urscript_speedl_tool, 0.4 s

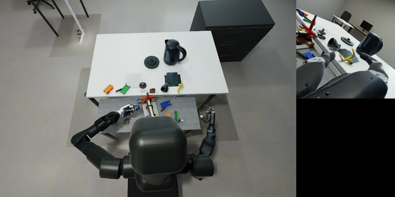R 376 937 324, -68 2 74, 63 -51 59, 45, tips -1 95 168, -4 160 182, -10 98 117, -31 99 119, -48 100 120. L -99 1005 359, 100 -4 -4, 6 62 78, 30, tips -7 110 158, -6 166 167, 8 110 110, 33 113 109, 41 114 111. Camera 1092, -1 92 40, 100 2 0

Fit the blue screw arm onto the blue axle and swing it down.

speedl(in_tool([0.000, 0.000, 0.000, 0.00, 0.00, 0.00]), a=5) # right
rq_move(111) # right
set_thumb([0.000, 0.000, 0.000]) # right
set_index([0.000, 0.000, 0.000]) # right
set_middle([0.000, 0.000, 0.000]) # right
set_ring([0.000, 0.000, 0.000]) # right
set_little([0.000, 0.000, 0.000]) # right
speedl(in_tool([0.039, 0.055, -0.002, -0.20, -0.01, -0.48]), a=5) # left
rq_move(255) # left
set_thumb([0.000, 0.000, 0.000]) # left
set_index([0.000, 0.000, 0.000]) # left
set_middle([0.000, 0.000, 0.000]) # left
set_ring([0.000, 0.000, 0.000]) # left
set_little([0.000, 0.000, 0.000]) # left
